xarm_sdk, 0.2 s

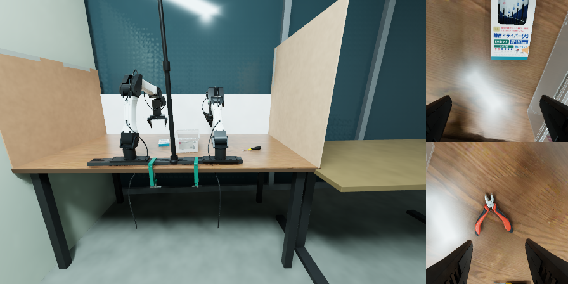R 456 -225 141, 5 -8 -99, 61 -79 10, 56. L 331 180 151, 6 1 -100, 24 -97 0, 91. Camera -893 -193 369, 97 -2 -26, -2 -100 0
right.set_servo_cartesian([456.2, -224.7, 140.8, 174.3, 0.5, 37.8])
right.set_gripper_position(511)
left.set_servo_cartesian([330.6, 180.1, 150.9, 180.0, -3.5, 13.9])
left.set_gripper_position(839)

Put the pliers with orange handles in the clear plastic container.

right.set_servo_cartesian([452.7, -225.6, 112.1, 178.5, 0.8, 40.8])
right.set_gripper_position(519)
left.set_servo_cartesian([330.8, 180.2, 150.9, 180.0, -3.6, 13.9])
left.set_gripper_position(850)
